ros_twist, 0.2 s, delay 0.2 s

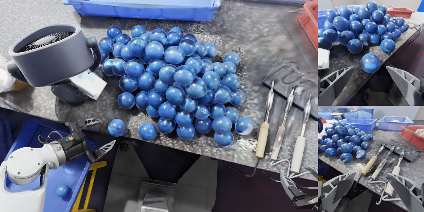R 251 -400 119, 74 34 -58, 39 -92 -4, 79. L 279 217 60, 57 -58 -59, -72 -70 -1, 79. Camera 198 8 771, 28 6 -96, 17 -99 -1

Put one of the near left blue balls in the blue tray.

right_twist: {linear: {x: 0.000, y: 0.000, z: 0.000}, angular: {x: 0.00, y: 0.00, z: 0.00}}
right_gripper: {position: 0.079}
left_twist: {linear: {x: 0.031, y: -0.033, z: -0.033}, angular: {x: 0.00, y: 0.00, z: 0.00}}
left_gripper: {position: 0.079}
